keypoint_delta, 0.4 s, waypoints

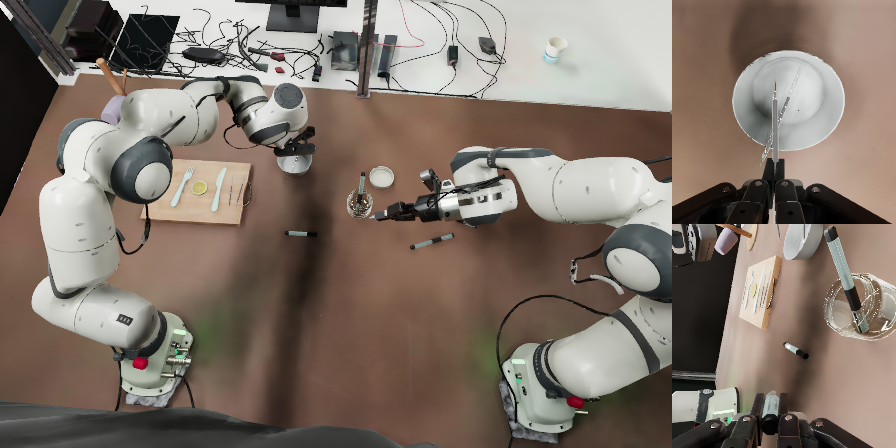R 136 1002 499, -89 45 5, 45 87 20, 14. L -125 1053 804, -4 94 33, -99 0 -11, 4. Camera 1168, 1 90 43, 100 -1 0

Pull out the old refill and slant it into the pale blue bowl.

R500500500506512503493488497 L487534501517493521509493514
